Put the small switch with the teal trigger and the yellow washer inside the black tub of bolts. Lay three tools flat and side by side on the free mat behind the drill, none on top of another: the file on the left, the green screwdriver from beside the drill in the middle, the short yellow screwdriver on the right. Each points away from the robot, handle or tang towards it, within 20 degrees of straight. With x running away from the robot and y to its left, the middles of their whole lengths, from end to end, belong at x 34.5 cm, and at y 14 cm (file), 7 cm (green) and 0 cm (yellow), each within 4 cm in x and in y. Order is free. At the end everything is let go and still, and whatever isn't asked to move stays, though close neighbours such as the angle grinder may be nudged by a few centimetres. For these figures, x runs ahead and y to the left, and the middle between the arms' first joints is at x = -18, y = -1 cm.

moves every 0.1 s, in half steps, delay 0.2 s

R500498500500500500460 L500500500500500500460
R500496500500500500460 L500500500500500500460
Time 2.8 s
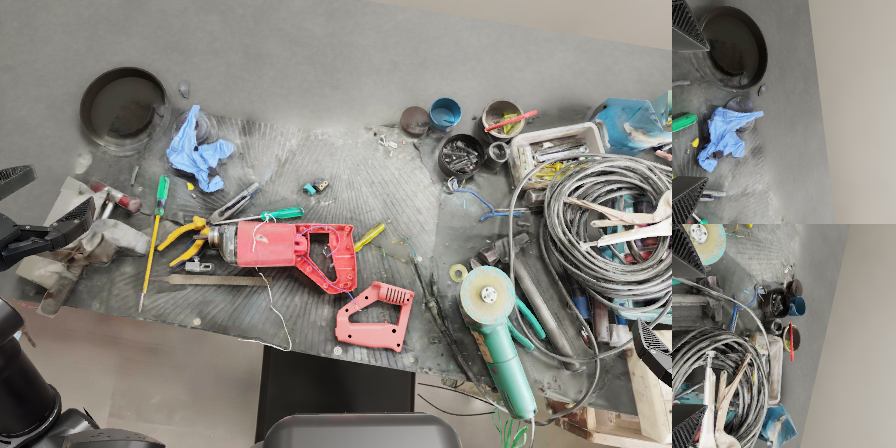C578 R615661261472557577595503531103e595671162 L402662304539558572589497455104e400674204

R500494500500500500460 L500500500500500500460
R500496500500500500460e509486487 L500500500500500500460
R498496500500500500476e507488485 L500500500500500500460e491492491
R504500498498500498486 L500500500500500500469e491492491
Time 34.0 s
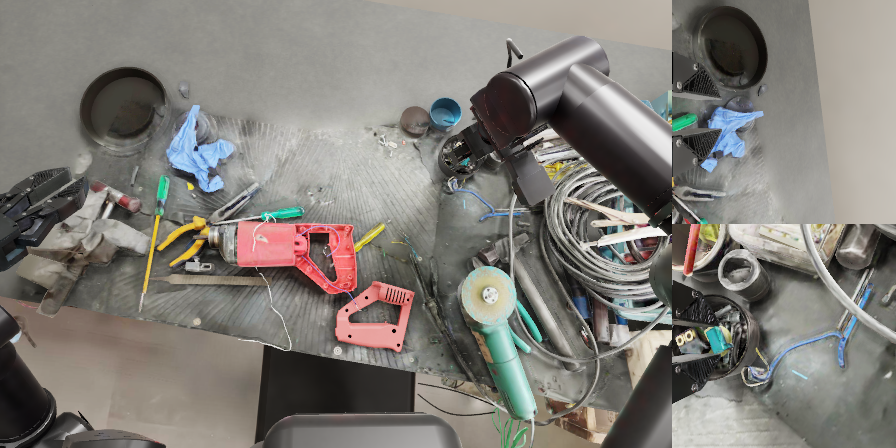C578 R563708330500599514413507452025e589606264 L402662304539558572589497455027e398673203

R500504498498498498512
R498504498498500500510
hold
R500502498
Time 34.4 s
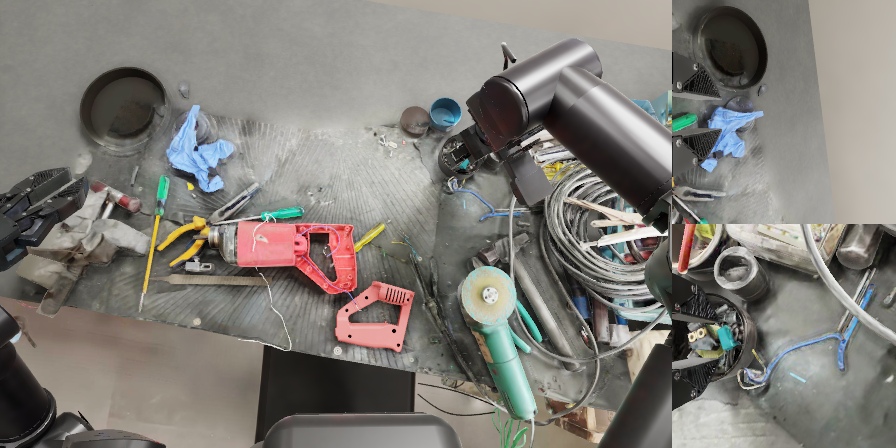C578 R563709330501599514413508451035e588606265 L402662304539558572589497455027e398673203

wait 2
R499474494
R499446490
R493446495502482498494
R485466493502466498494
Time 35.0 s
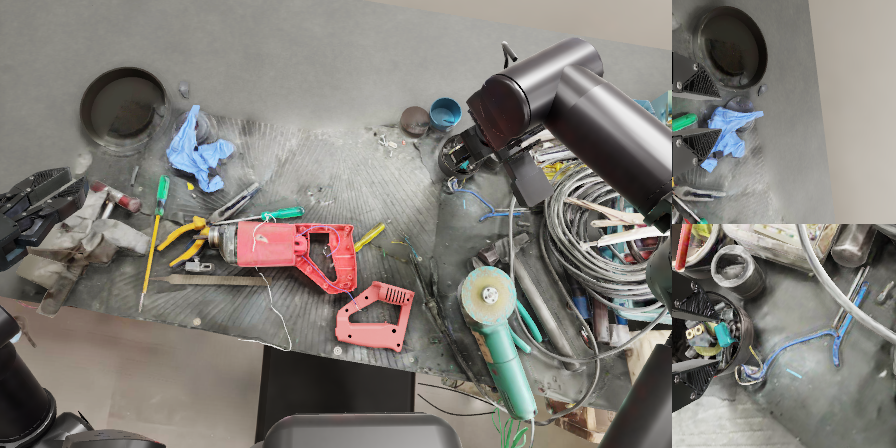C578 R563705328501599513413507452036e589605264 L402662304539558572589497455027e398673203

R478480484498460498495
R480480484498462498500
R480480484498462498500
R480480484498460496500
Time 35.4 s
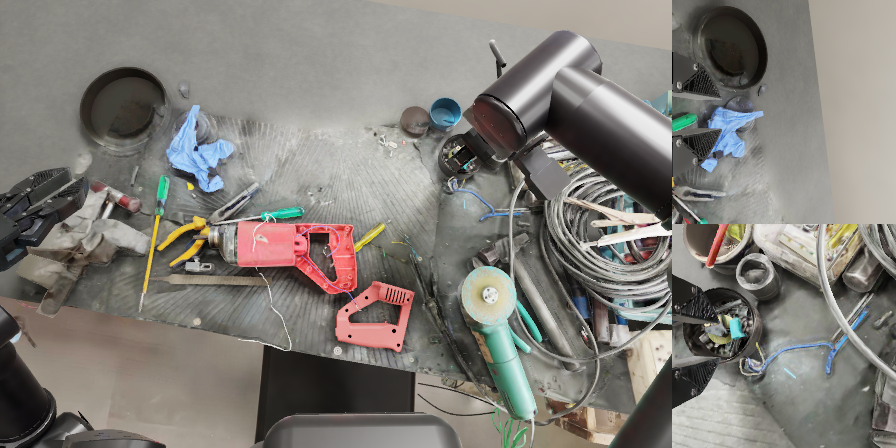C578 R560700326499599512428508431031e590599263 L402662304539558572589497455027e398673203

R480480486500460496500
R480480486500460496500
R482480484498460498500
R484480484498460498500
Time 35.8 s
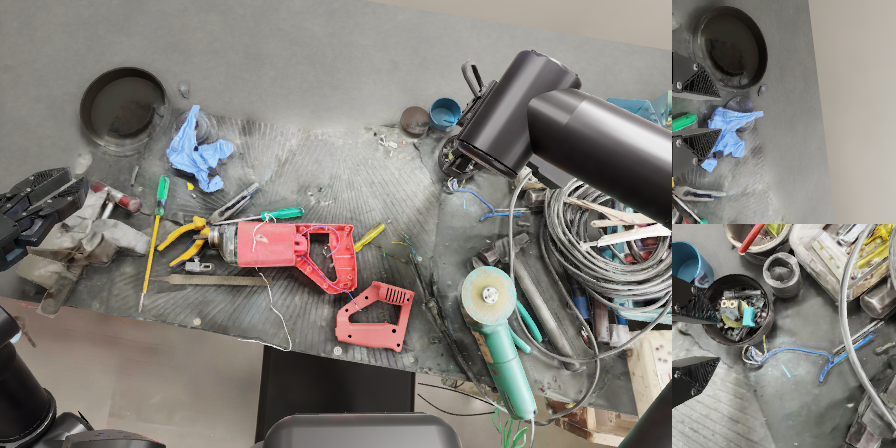C578 R555697323498599510451508413030e591594261 L402662304539558572589497455027e398673203

R486480483498462496500
R484480484498462496500
R484480485500460496500
R484480484500460496500
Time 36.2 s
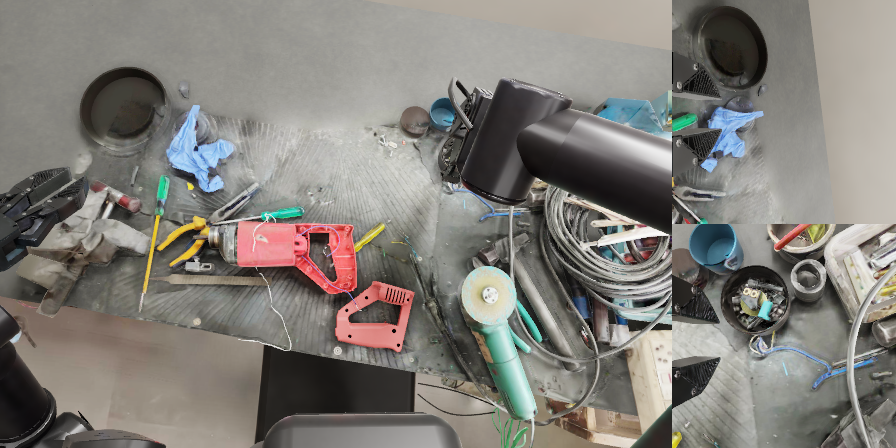C578 R552693319497600507478506403030e592589259 L402662304539558572589497455027e398673203

R493488489498478498500
R500494498
R502498502
hold
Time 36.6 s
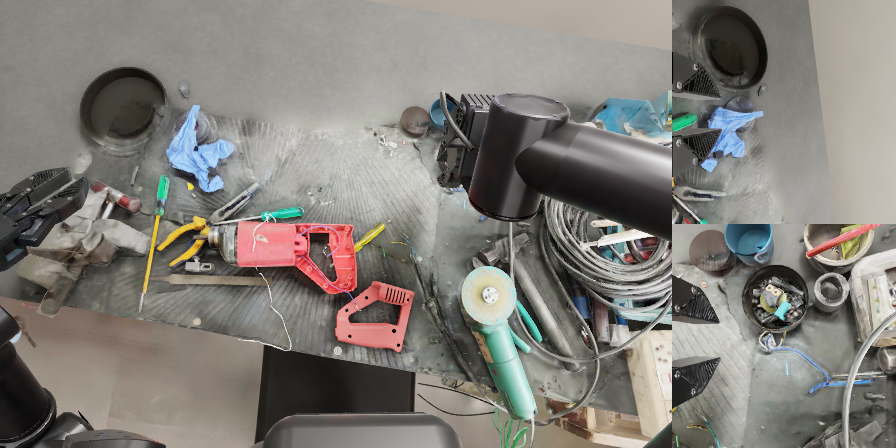C578 R549691317497600506495505400030e592585257 L402662304539558572589497455027e398673203

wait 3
R479504492502486498500e492498503
R426522467502454496500e471498513
R372544423497420492500e446500524
R351560376491402491500e433504529
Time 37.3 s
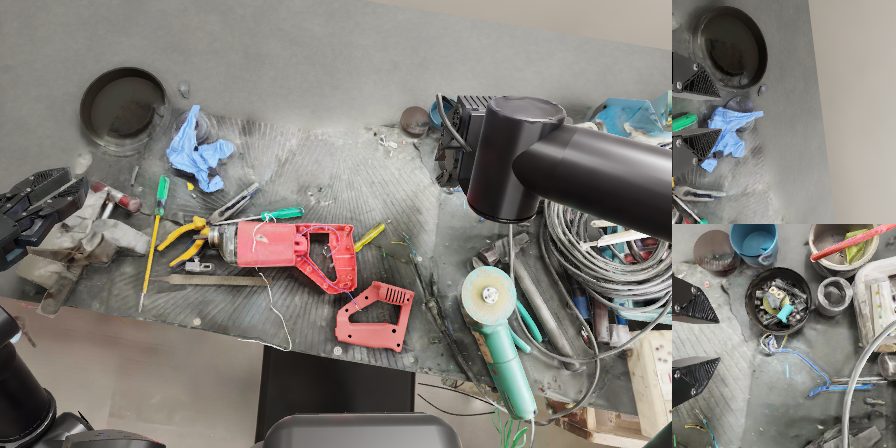C578 R544692316497600507510508401030e589585259 L402662304539558572589497455027e398673203

R369560359487406493500e436506525
R418542390490436497500e457504516
R470518447494474499500e482502506
R495506486498494498500
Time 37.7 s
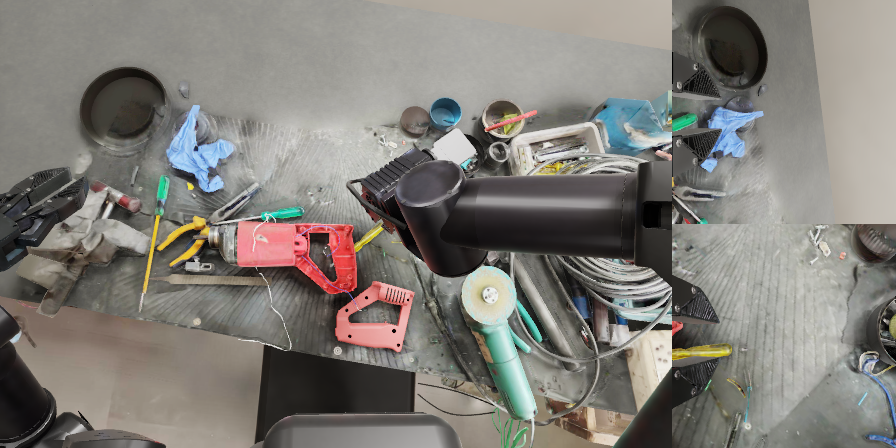C578 R519702293499600501565501424030e579585262 L402662304539558572589497455027e398673203

hold
hold
hold
hold
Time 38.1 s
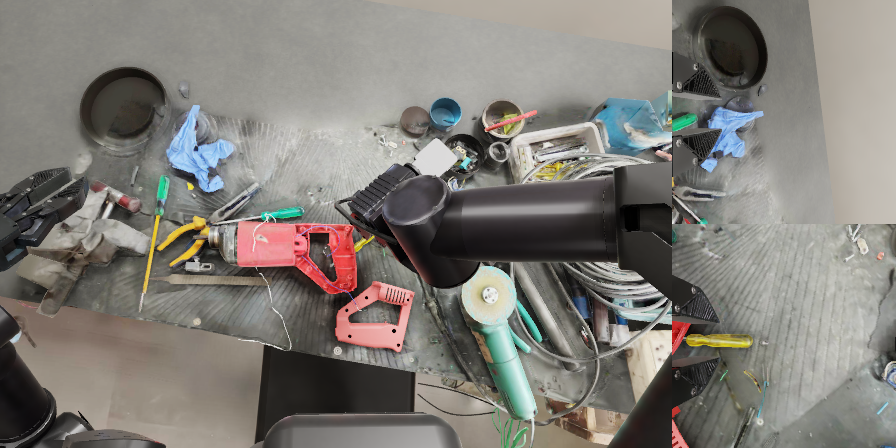C578 R518703291500600500567500426030e577586263 L402662304539558572589497455027e398673203

R500514498
R500524500
R500530500500502500500
R500532500e505536512
R500522498e511532509
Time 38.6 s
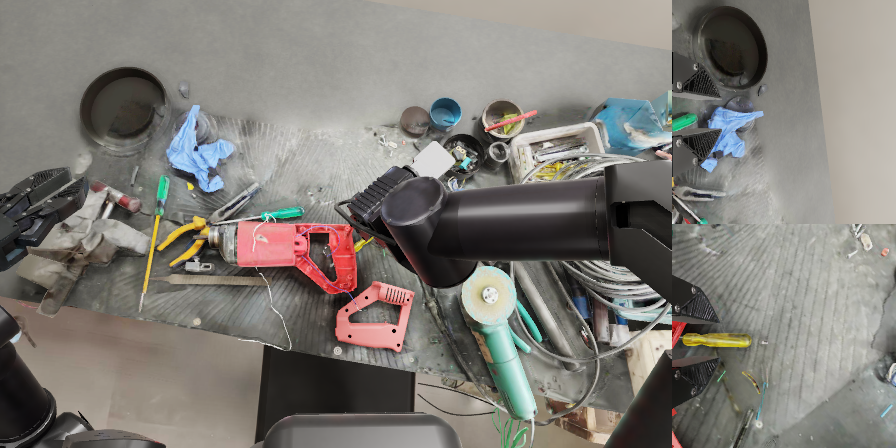C578 R518707291500600500567500426030e577588264 L402662304539558572589497455027e398673203

R497522494
R496524500500502502500
R498530500
R500532498500504500500
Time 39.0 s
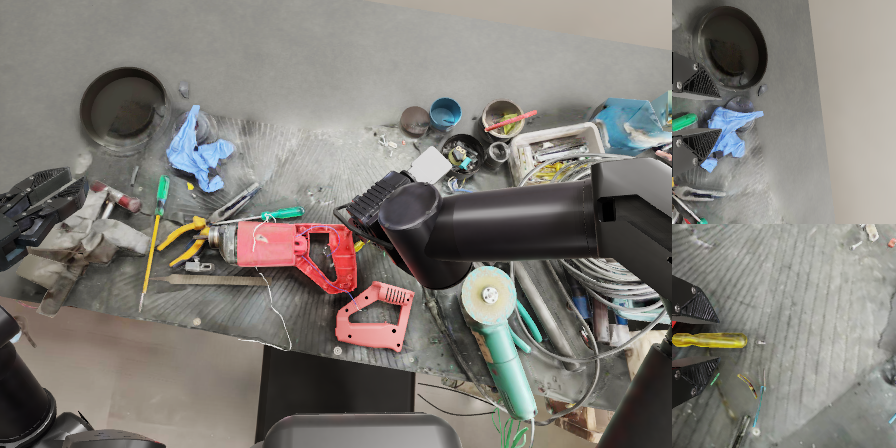C578 R518711291500600500566500425030e577593266 L402662304539558572589497455027e398673203

R500522500e507532505
R500510498498500500476e510522503
R498502496498500502476
R500500500500500500483
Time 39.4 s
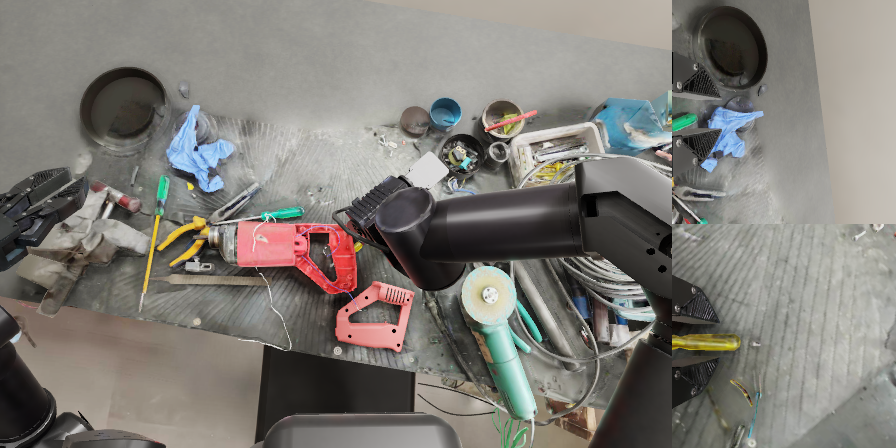C578 R518716291500600500566500425024e577597267 L402662304539558572589497455027e398673203

R500500502500502500493
R500498502500502500493
R498500500500500500493
R504498504
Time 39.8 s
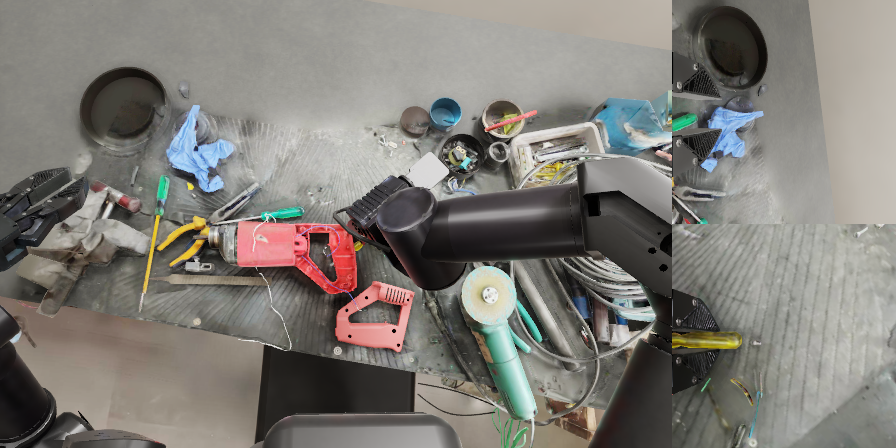C578 R518716291500600500565500424014e578598267 L402662304539558572589497455027e398673203

R509496507
R515492509506500495490
R515486509511500489490
R518488502507500493490e508500497
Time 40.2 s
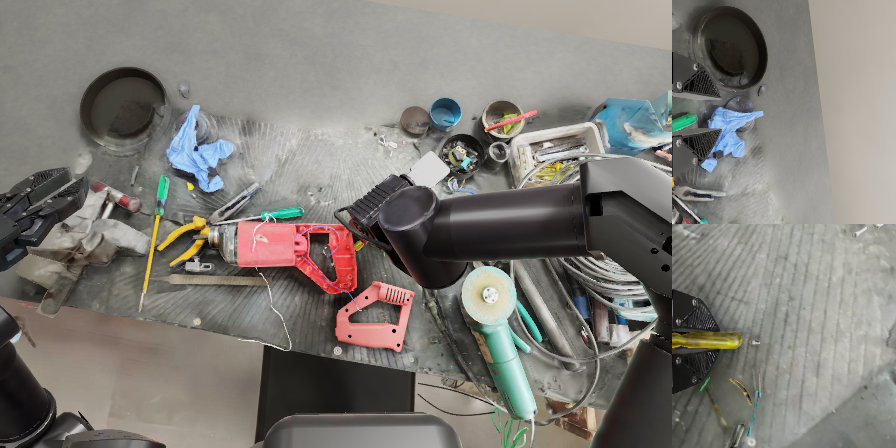C578 R519715292501600501565500424014e578598267 L402662304539558572589497455027e398673203

R522494500e527506493
R532500499
R532500497
R532496501
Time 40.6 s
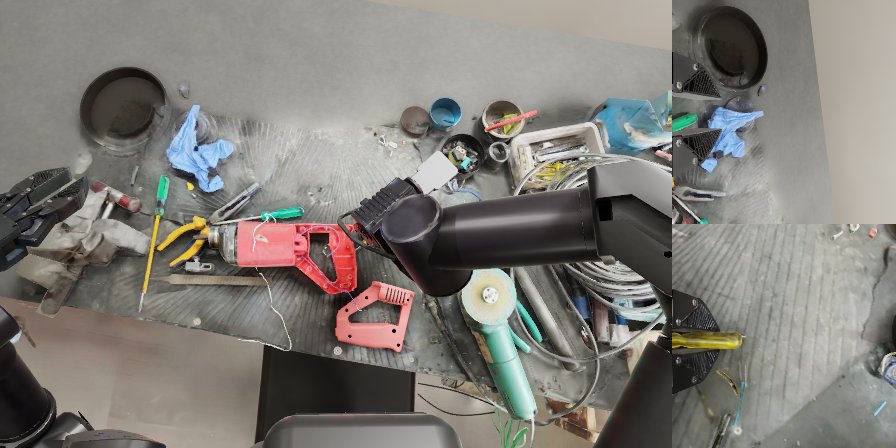C578 R524714292504600504565501424014e581597266 L402662304539558572589497455027e398673203

R530496503
R532496503
R528496501
R522452502494500505490
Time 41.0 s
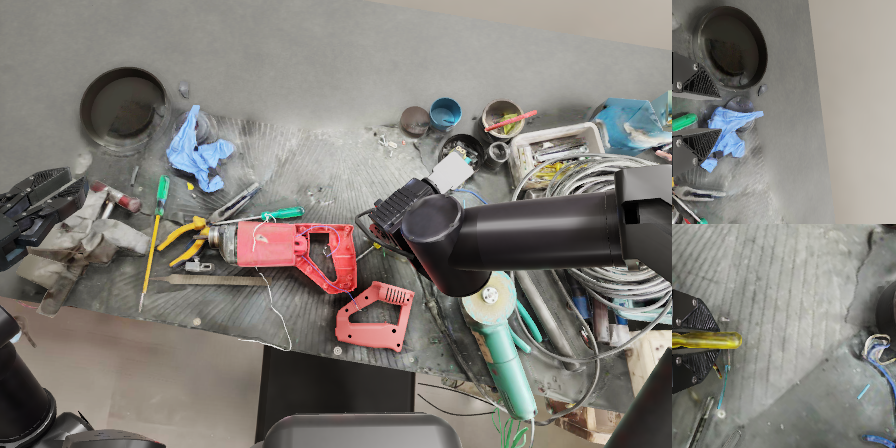C578 R530714292504600504565500424014e586595263 L402662304539558572589497455027e398673203

R516410500491500509490
R509422513499502508490
R501456510
R500484500
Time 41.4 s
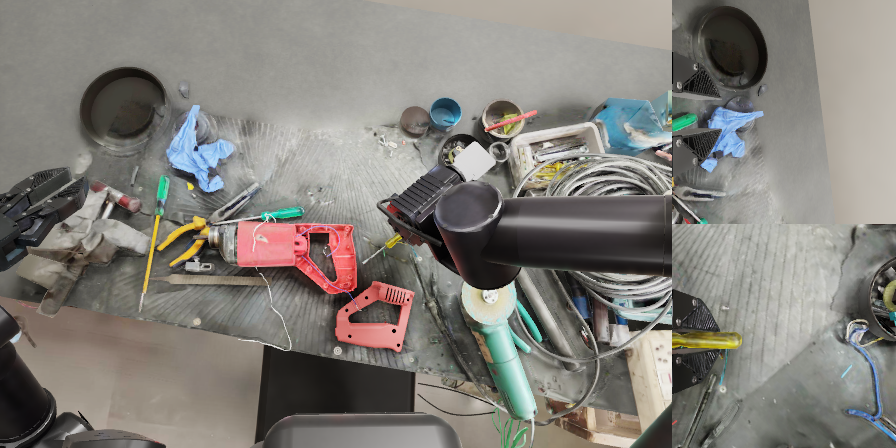C578 R533702293500600500565500424014e593590259 L402662304539558572589497455027e398673203

R498492500
R500498500
hold
hold
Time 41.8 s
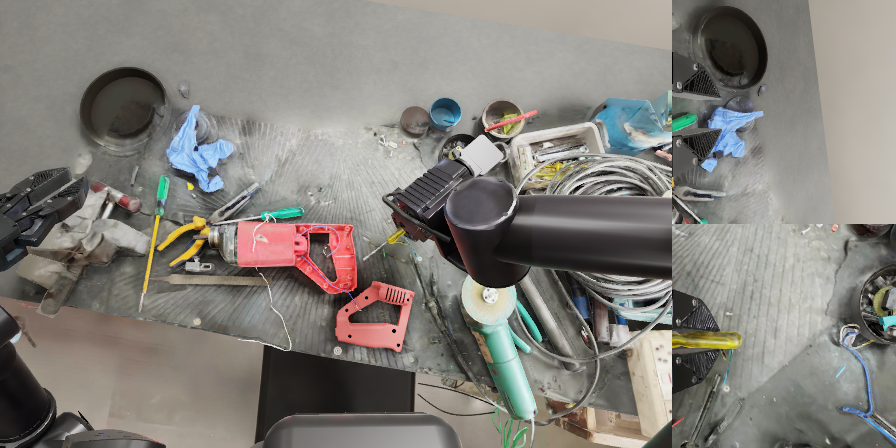C578 R533700292499600500565500424014e593589258 L402662304539558572589497455027e398673203

hold
R495498509500516500490
R489500515500532500490
R484504518500536500490
R482506516500536500490
R482506516500536500490
R482508516500536500490
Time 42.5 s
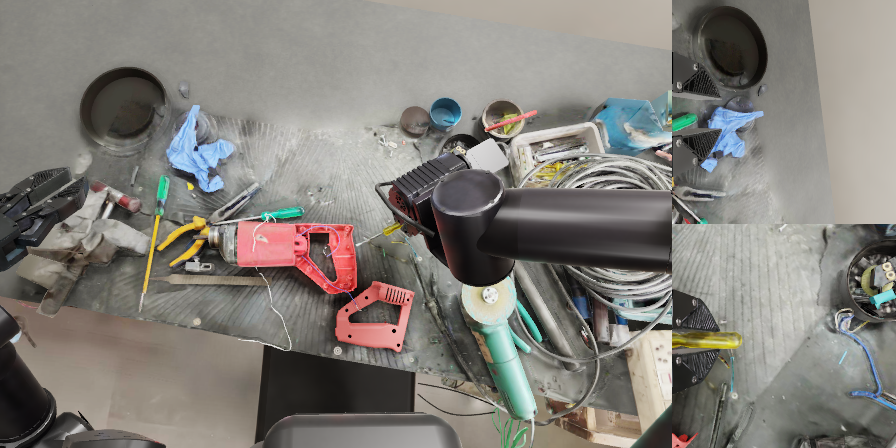C578 R531700296500600500544500410014e590591260 L402662304539558572589497455027e398673203

R482508516500536500490
R482508516500536502490
R482508516500536502490
R482508516500538500490
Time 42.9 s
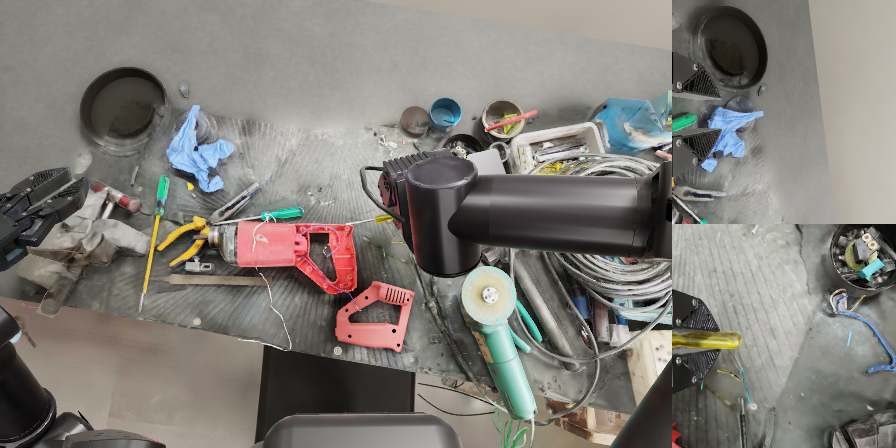C578 R529701299500600500518500402014e585596264 L402662304539558572589497455027e398673203

R479508514500536500490
R479508514498536502490
R482508516498538502490
R482510516500538500490
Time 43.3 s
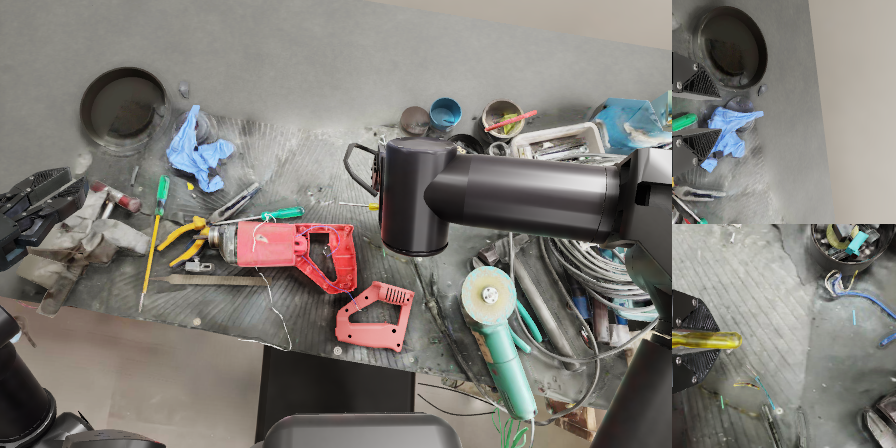C578 R526702303500600500491500400014e580602267 L402662304539558572589497455027e398673203

R479510514500536500490e463518510
R479510512498536502490e463506508
R488504523502538500490
R490506521500540500490
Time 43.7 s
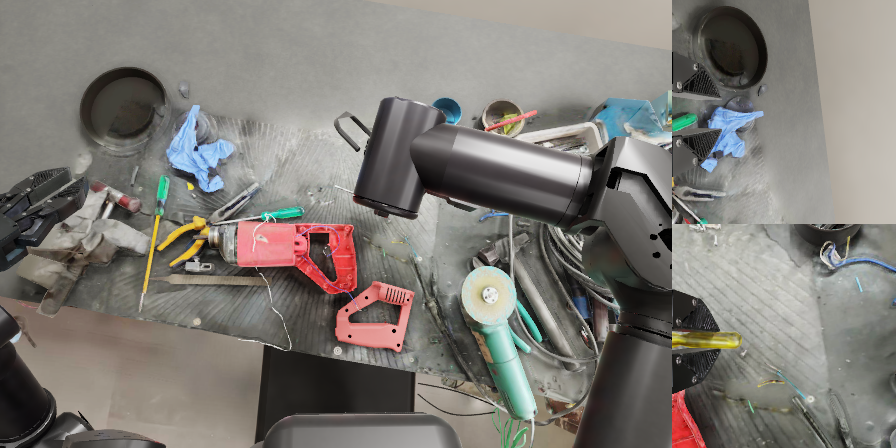C578 R523704306499600500464500407014e573609269 L402662304539558572589497455027e398673203

R484510516498538500490
R485512516498538500490e464490504
R485510516500538500490e468480501
R503504532503538494490
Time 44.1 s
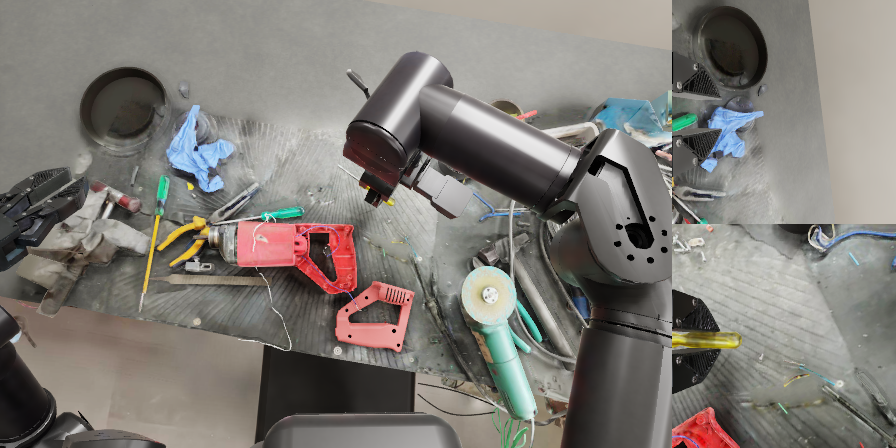C578 R518705308497600498439497421014e567611270 L402662304539558572589497455027e398673203

R497506526502538498490
R492510521502538498490
R494512519500536498490
R494514517500536498490
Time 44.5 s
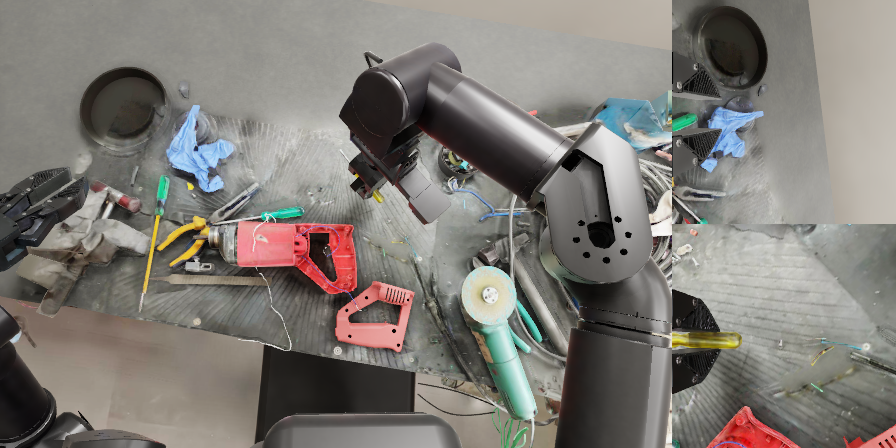C578 R517705313499600500419499441014e562610271 L402662304539558572589497455027e398673203

R492512517500538498490
R494514517500538498490
R494514517500536498490
R493514515500536498490
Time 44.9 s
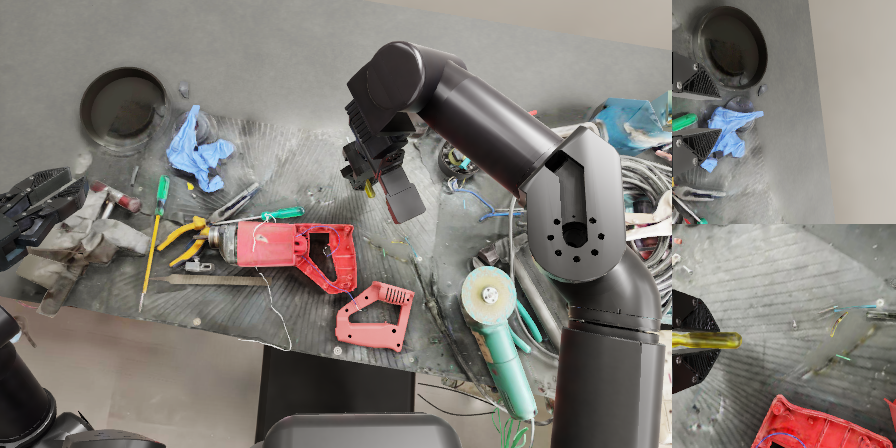C578 R514707317499600500406499465014e561612271 L402662304539558572589497455027e398673203

R491514515500538498490
R491514511498536498490
R491514511498536498490e514530499
R489512513500538500490e518532498
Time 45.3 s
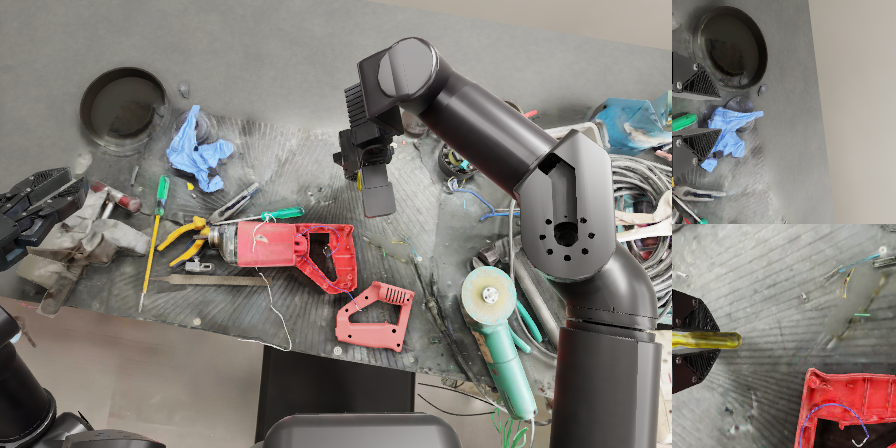C578 R512709321500600500400500492014e562615271 L402662304539558572589497455027e398673203

R486522499498522504490
R493528495
R500534496
R499526494
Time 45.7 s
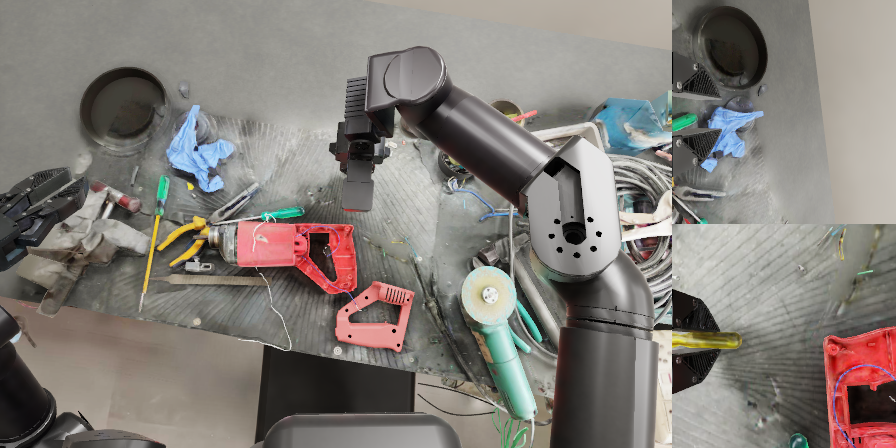C578 R511712323500600501400499508014e563619271 L402662304539558572589497455027e398673203

R499514494498498498515
R498506496498498500515e498514498
R500504496500500500513e502512498
R497504494498500500505
